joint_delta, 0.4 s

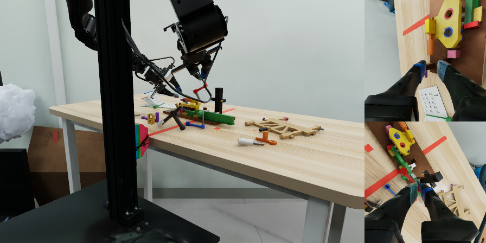R joints 2 29 -39 115 -3 6 -54, 293 -63 162, 69 24 -69, 66 -60 45, 3. L joints -36 -35 64 55 23 -12 -18, 392 117 80, 57 -54 -61, -69 8 -72, 19. Camera -400 -547 230, 75 61 -25, 63 -77 0

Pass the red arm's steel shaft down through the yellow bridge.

R534399528394540467541497 L500500500500500500500499
